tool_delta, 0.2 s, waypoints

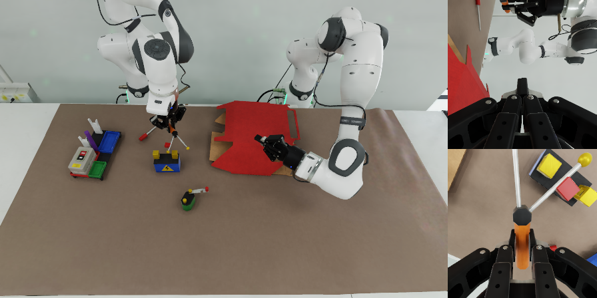R -166 751 655, -2 100 6, -82 2 -58, 18. L 151 704 578, -81 0 59, 0 -100 -1, 1. Camera 891, 3 80 60, 100 -4 0

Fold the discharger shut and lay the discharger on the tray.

R483511504502501514482 L500500500500500500501
